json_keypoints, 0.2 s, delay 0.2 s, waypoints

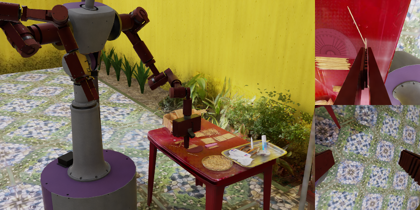R 509 -404 477, 48 1 -88, 56 -77 29, 92. L 546 204 43, 2 -2 -100, -28 -96 2, 0. Base. Camera 1403 -1231 881, -55 76 -34, 81 59 0
{"right": {"points": [452.1, -405.3, 582.2, 477.8, -360.3, 460.3, 540.7, -447.1, 493.1]}, "left": {"points": [543.2, 207.2, 162.5, 542.8, 194.7, 42.8, 548.4, 213.9, 42.4]}, "base": [0.0, 0.0, 0.000]}

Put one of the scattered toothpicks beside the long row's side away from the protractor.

{"right": {"points": [451.9, -405.2, 582.1, 477.5, -360.1, 460.2, 540.4, -446.9, 492.8]}, "left": {"points": [539.6, 228.7, 162.4, 544.4, 215.7, 42.8, 540.9, 235.4, 42.2]}, "base": [-0.3, 0.2, 0.001]}
